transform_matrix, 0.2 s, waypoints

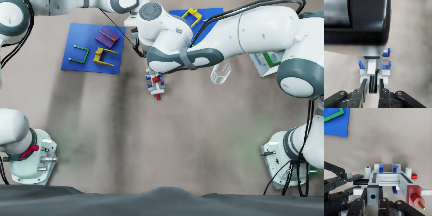R 329 35 125, 0 1 -100, -98 -22 0, 21. L 371 45 64, -67 -16 -72, -23 97 1, 24. Camera -172 1 1146, 29 0 -96, 1 -100 1
right matrix: 0.215 -0.977 0.000 0.329 -0.976 -0.215 0.012 0.035 -0.011 -0.003 -1.000 0.125; gripper: 0.021
left matrix: -0.701 -0.234 -0.674 0.371 -0.174 0.972 -0.156 0.045 0.692 0.008 -0.722 0.064; gripper: 0.024

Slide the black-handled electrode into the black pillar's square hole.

right matrix: 0.216 -0.976 -0.002 0.334 -0.976 -0.216 0.004 0.034 -0.004 0.001 -1.000 0.123; gripper: 0.000
left matrix: -0.700 -0.229 -0.677 0.371 -0.164 0.973 -0.160 0.045 0.695 -0.001 -0.719 0.063
